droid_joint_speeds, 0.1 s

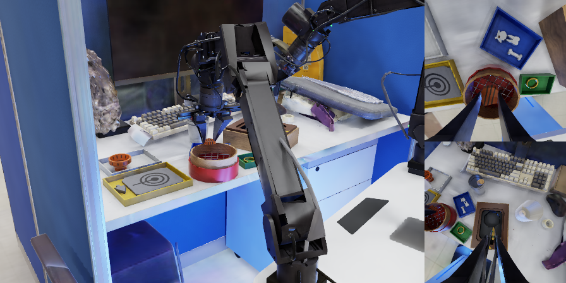R joints 14 88 78 -42 1 1, 401 -195 193, 57 15 -81, 25 -97 0, 18. L joints -30 133 125 -72 -3 -9, 420 57 84, 13 -6 -99, -38 -93 0, 30. Camera -255 759 450, 64 -68 -36, -73 -69 0

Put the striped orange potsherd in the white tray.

[-0.01, 0.05, 0.01, -0.02, -0.01, -0.01, 1.00, 0.00, 0.01, -0.04, 0.03, 0.00, 0.00, 0.99]
